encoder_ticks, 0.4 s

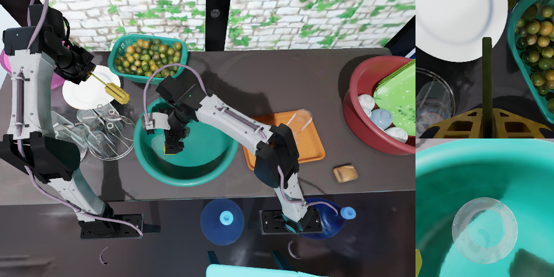R joints 49 125 115 -59 -27 -48, 276 119 145, -13 55 -83, 98 21 -2, 93. L joints 5 115 130 -79 1 -48, 459 351 259, 43 4 -90, 73 -60 33, 5. Camera -24 -17 823, 39 -1 -92, -3 -100 0
2604,3474,3361,1378,1742,1503,93,2109,3361,3524,1155,2056,1498,5

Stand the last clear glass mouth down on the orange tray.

2616,3466,3294,1449,1749,1518,94,2109,3361,3524,1155,2056,1498,0
